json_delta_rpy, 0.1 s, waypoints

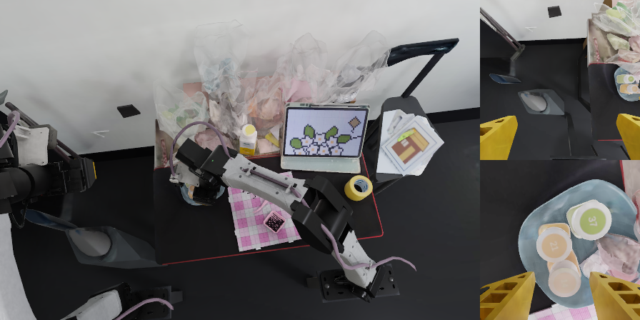R 296 91 60, 7 27 -96, 97 -26 0, 51. L 276 361 313, 47 2 -88, 2 -100 -1, 94. Camera 29 0 882, 39 -2 -92, -9 -100 -1

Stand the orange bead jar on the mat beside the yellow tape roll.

{"right": {"position": {"x": 0.6, "y": -3.3, "z": -5.6}, "rotation": {"roll": -0.3, "pitch": -0.5, "yaw": 0.0}, "grip": 0.53}, "left": {"position": {"x": 0.0, "y": 0.0, "z": 0.1}}}
